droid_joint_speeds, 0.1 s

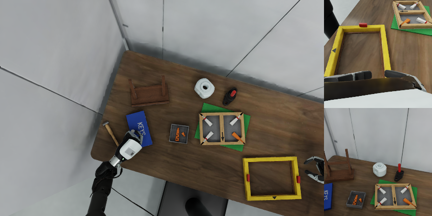R joints -11 -69 19 -17 3 13 23, 378 -302 111, -18 73 -66, 97 24 1, 23, tips -54 130 169, -51 173 166, -38 120 98, -57 127 97, -78 130 93. L joints 15 67 -26 18 73 12 55, 318 505 35, 55 21 -81, 55 -82 16, 26, tips 61 129 171, 57 176 164, 42 123 105, 60 125 99, 80 126 100. Camera 303 350 1218, 14 4 -99, 27 -96 0

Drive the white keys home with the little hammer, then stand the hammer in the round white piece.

[0.00, 0.00, 0.00, 0.00, 0.00, 0.00, 0.00, 0.71, 0.000, 0.000, 0.000, 0.000, 0.000, 0.000, 0.000, 0.000, 0.000, 0.000, 0.000, 0.000, 0.000, 0.000, 0.000, 0.04, 0.03, 0.02, -0.05, -0.01, 0.01, -0.01, 0.67, 0.000, 0.000, 0.000, 0.000, 0.000, 0.000, 0.000, 0.000, 0.000, 0.000, 0.000, 0.000, 0.000, 0.000, 0.000]
